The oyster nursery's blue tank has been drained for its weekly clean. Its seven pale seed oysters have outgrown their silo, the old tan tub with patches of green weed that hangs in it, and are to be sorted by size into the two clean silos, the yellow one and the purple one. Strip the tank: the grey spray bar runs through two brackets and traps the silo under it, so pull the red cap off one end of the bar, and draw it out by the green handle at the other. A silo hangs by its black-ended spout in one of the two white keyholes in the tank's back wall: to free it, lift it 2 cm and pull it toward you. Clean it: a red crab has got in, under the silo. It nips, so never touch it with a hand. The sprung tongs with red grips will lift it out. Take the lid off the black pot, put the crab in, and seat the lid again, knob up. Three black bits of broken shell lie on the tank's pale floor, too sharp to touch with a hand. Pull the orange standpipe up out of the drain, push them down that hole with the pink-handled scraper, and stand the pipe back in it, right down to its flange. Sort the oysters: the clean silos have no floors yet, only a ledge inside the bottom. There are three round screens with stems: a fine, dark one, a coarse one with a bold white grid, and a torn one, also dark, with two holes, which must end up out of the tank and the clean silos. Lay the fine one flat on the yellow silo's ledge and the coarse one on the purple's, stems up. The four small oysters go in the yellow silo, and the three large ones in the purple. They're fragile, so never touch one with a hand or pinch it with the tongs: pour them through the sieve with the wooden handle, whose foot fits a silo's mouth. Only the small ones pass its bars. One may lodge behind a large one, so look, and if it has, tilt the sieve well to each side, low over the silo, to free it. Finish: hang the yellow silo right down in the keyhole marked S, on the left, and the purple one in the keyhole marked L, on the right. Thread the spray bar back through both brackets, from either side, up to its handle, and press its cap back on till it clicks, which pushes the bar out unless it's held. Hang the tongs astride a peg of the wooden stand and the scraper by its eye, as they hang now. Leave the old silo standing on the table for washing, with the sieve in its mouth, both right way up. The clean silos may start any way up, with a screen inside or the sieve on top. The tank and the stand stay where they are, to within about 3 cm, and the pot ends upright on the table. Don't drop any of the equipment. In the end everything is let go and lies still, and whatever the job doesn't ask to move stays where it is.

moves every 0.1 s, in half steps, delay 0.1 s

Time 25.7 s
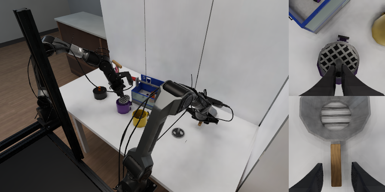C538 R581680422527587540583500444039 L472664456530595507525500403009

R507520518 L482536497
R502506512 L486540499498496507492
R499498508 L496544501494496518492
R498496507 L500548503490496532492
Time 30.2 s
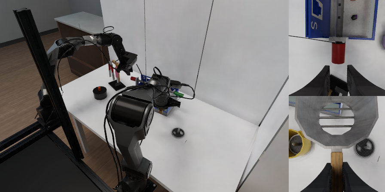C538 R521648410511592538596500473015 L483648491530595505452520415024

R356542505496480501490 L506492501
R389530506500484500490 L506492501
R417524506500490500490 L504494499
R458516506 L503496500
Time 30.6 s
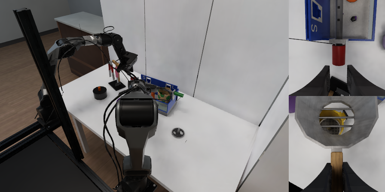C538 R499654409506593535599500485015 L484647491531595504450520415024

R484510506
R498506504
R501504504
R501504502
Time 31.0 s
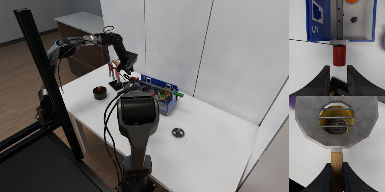C538 R495655410505593535599499487015 L484647491531595504450520416024

R501504502
hold
hold
hold
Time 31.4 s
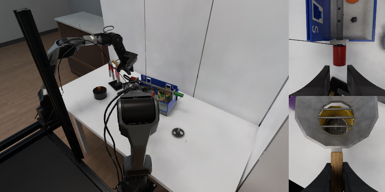C538 R495655410506593536599499486015 L484647491531595504450520416024

hold
hold
R499524480493498501490 L500500500500500500522
R498546460484498500490 L500500500500500500522
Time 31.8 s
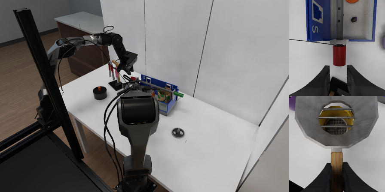C538 R495656410506593536599499486015 L484647491531595504450520416029

R498554466487498500490 L500500500500500500512
R495548481496500501490
R495530504504502502490
R498516517510502502490
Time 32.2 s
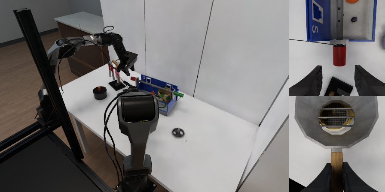C538 R495663405506595531599498487015 L484647491531595504450520416045

R503512516507502502490
R504508517506502501490
R503508510
R505510503
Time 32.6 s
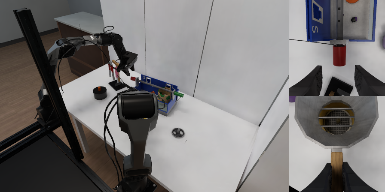C538 R494665409505593536599500487015 L484647491531595504450520416045

R502514493
R500518484497498500490
R500520484499498498490
R502522483500498497490
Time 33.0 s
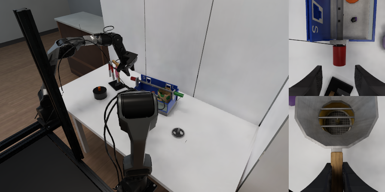C538 R494665409505592538599501486015 L484647491531595504450520416045

R502524480502498496490
R502524477502498496490
R502524477503500497490
R502524477
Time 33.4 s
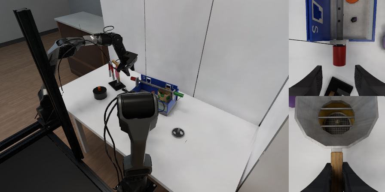C538 R494667409505590543599500488015 L484647491531595504450520416045

R504514486503502497490
R506506498506504498490
R506504498
R506502498
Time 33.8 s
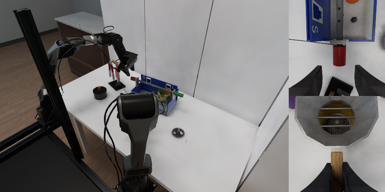C538 R494668409507588547599500487015 L484647491531595504450520416045

R503500497
R503500497
R503500497
R503502497
R503500497
R503500497
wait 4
R502500499500500500532
R502500499500500500532
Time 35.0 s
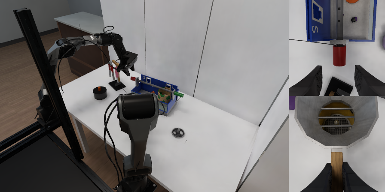C538 R494668409507588548599500486021 L484647491531595504450520416045

R500500497500500500525
R500502497500500500506
hold
hold
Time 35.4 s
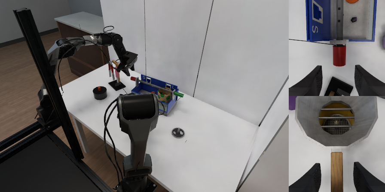C538 R494668409507588548599500486045 L484647491531595504450520416045

hold
R502470490499498498500
R503440482497496497500
R539428507488480482500
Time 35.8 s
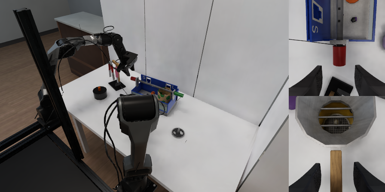C538 R495665407507587548599499487045 L484647491531595504450520416045

R574432543478464467500
R604446575470448455500
R615462589464442450500
R622474594462440448500
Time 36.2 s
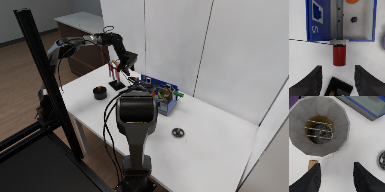C538 R506656415514591540598482506045 L484647491531595504450520416045

R623476595459440448500
R626474596461438447500
R629472596460440445500
R626472593461442447500
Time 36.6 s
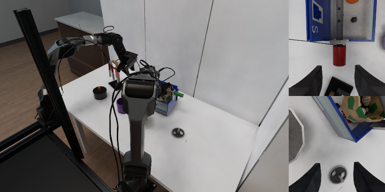C538 R526652432529592528582461543045 L484647491531595504450520416045

R622472588462444448500
R599478569470454457500
R577484553476466468500
R546490527485482482500
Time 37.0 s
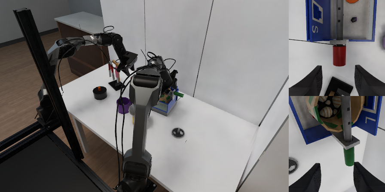C538 R543648446544587523553454571045 L484647491531595504450520416045

R526496512492492491500
R513498503496498495500
R508498501
R507498502
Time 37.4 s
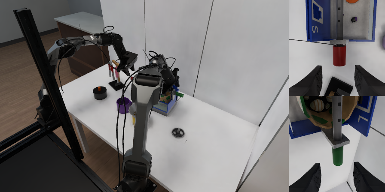C538 R547647448547585522546455576045 L484647491531595504450520416045

R507500502
R507500502
R504500502
hold
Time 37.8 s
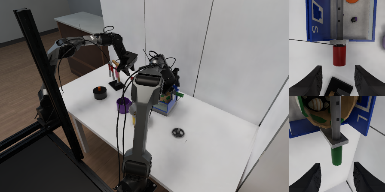C538 R547647449548585521546455576045 L484647491531595504450520416045

hold
hold
R508516504 L506518498
R518532506 L512536495
R525546511 L519552498
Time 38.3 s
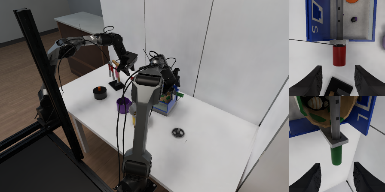C538 R548648448548585521547455576045 L484648491531595504450520416045

R528552515 L521560501
R523550515 L522554498
R517544512 L520544496
R509528508 L515526496
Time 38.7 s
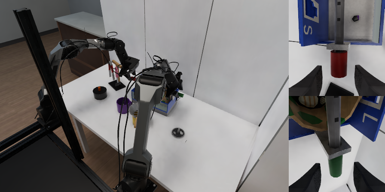C538 R553655450548585520546456577045 L486656492530595504450519415045

R501514504 L510514497
R498508501 L507506496
R497506503 L506504495
R497506503 L506504495
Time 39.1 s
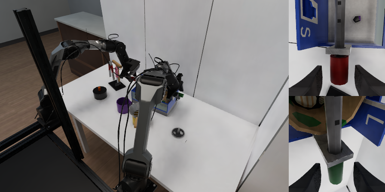C538 R554657451548585520546456577045 L487658492530595504450519415045

R497506500 L506504495
R497506500 L505504496
R497504500 L503502497
hold
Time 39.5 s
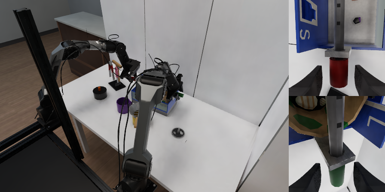C538 R554658451548585521546455577045 L487659491531595504450520416045

hold
hold
R500498500500498500460 L500500500500500500460
R500498500500498500460 L500500500500500500460
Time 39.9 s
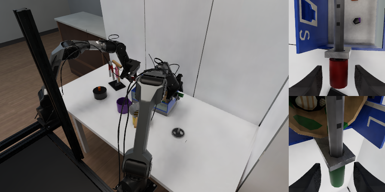C538 R554658451548585521546455576038 L488659491531595504450520416039

R500498500500498500469 L500500500500500500469
R500498500500498500481 L498500501500500500477
R500498500500498500481 L500500500500500500477
R500498500500500500481 L500500500500500500477
L498500501504500505490
L497498500506500511490
L499498498507500512490
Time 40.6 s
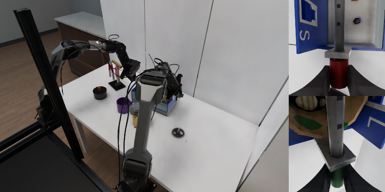C538 R554658451548585521546455577020 L488659491531595505450520416024

L497498500507498512490
R502498499 L493498504505498509490
R505498496 L489500509504496507490
R506500495 L486502511502496506490
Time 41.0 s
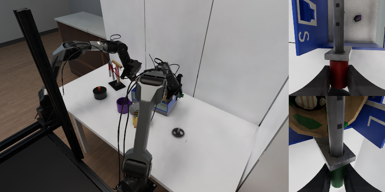C538 R554658451548585521546455577020 L488659491527596508449521417024

R508500494499502498490 L483502514502496506490
R509498492 L479500515
R511500491 L472498516500500503490
R509500492 L464498519
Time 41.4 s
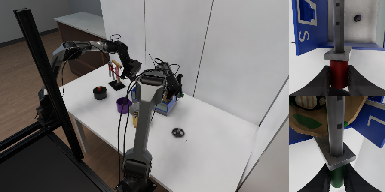C538 R554658451548585522546455577020 L487659491527596508449521416024

R508500491 L456498526
R506500492 L453500531501498504490
R502498496 L450498534501496507490
R505500493 L453500531502496509490
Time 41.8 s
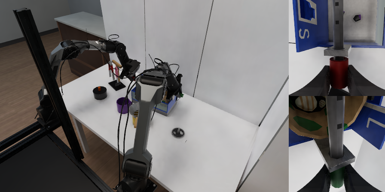C538 R553658451548585522546455576020 L486659493529595507449522417024

R506498492 L461498525502496509490
R505500493 L477496513502498506490
R505500493 L487490506
R505500493 L488490505
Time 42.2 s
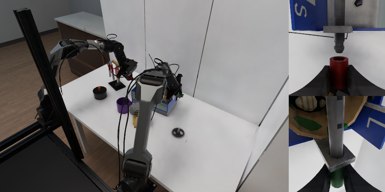C538 R553658451548585522546455576020 L481660495526596507449520416024

R505498493 L488490505
R505498493 L491492505
R505498496 L494494502
R505498496 L497498503
R503498497
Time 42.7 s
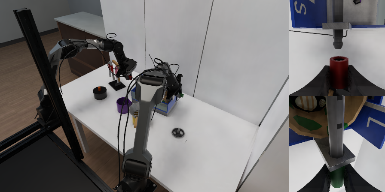C538 R554658451548585522546455576020 L480659496525597508449520416024

hold
hold
hold
hold
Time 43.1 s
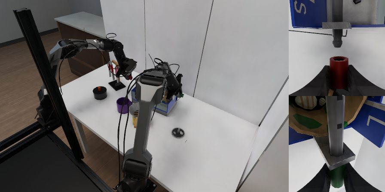C538 R554658451548585521546455576020 L480659496525597508449520416024

R525500487 L487524487494500502490
R548500473501500502490 L473548473488500507490
R580500455 L453586453479502512490
R595500442 L445608439475502513490
R601498443 L454608447476502509490
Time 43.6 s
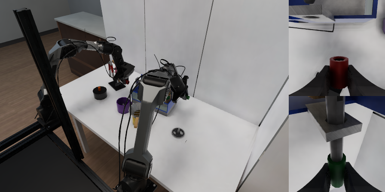C538 R566658443549585518548457577020 L472670489517599499448508415024

R598498445507496502490 L468600459482502507490
R594498448507494502490 L488580479490500500490
R596498449507494502490 L498570488
R596496449507496502490 L503556495
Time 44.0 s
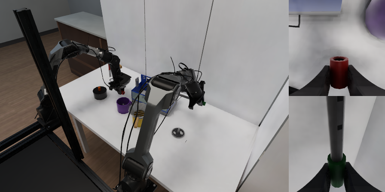C538 R584658431548586517548457577020 L467682484513599492448500414024

R597496451507496499490 L506550498
R601494453507494499490 L506536498
R605494455506494498490 L505524496
R605496455506494498490 L503514497
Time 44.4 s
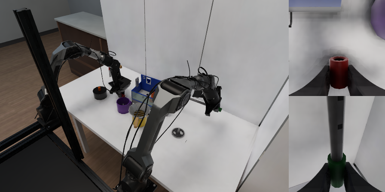C538 R601658419548586517549458576020 L467687484514599492448500414024

R604496456507496499490 L502512496
R575508459501500504490 L502512496
R545524460495506509490 L502512496
R492562452478520523490 L502510496
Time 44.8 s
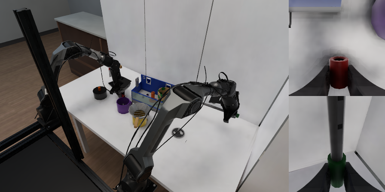C538 R615659410547587516549459577020 L467688484514599492448500414024

R454594445464530535490 L500506497
R438612437457536538490 L502504499
R435616440457536538490
R453598461470526527490
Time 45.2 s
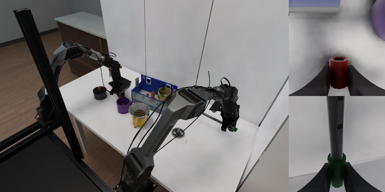C538 R608675396528595486568491573020 L467689484515599491448500414024

R472580485484516516490
R487560506497506505490
R494548518
R498530523
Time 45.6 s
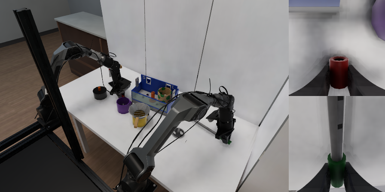C538 R605685392520595475573502568020 L467689484515599491448500414024

R497518521506498498490
R494512521
R492510519
R492510519
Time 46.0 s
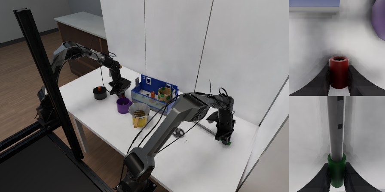C538 R606687392520595476573502568020 L467689484515599491448500414024

R492510519
R494508518
R495506512
R495504507
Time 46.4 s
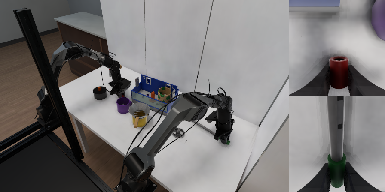C538 R605688394522595477572500569020 L467689484515599491448500414024

R497504503
hold
hold
hold
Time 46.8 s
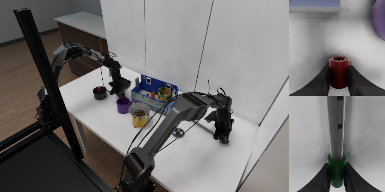C538 R605688394521595478573500569020 L468689484515599491448500414024

hold
hold
R500500500500500500519 L500500500498500501540
R502498499500500500519 L500500500498500501540
R500498500500500500516 L499500498498500501540
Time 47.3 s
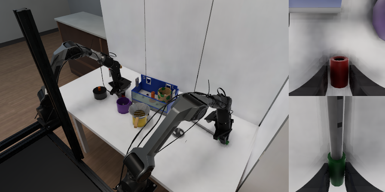C538 R604688394521595478573500569036 L468689484515598491448500414050

L497500497498500501539
L496500498498500501524
L496500498498500501511
hold
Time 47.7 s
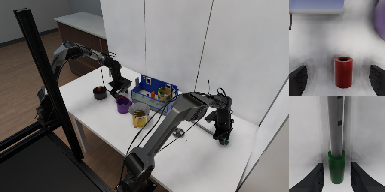C538 R604688394521595478573500569037 L468689484515598491448500414088

hold
hold
R491468505 L496464501
R482438512503502500500 L493428504502500499500
R443412506522518505500 L517380499501490492500
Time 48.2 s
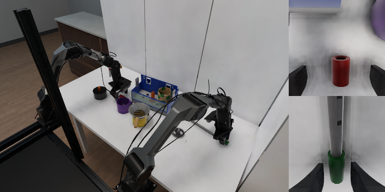C538 R604687395521595478573500568037 L467687484514598490448499414088

R408400496540534508500 L543348493504482483500
R378402487557548513500 L560336484506470479500
R372408486566556511500 L567336471506462476500
R372410486569560511500 L581368467511446473500
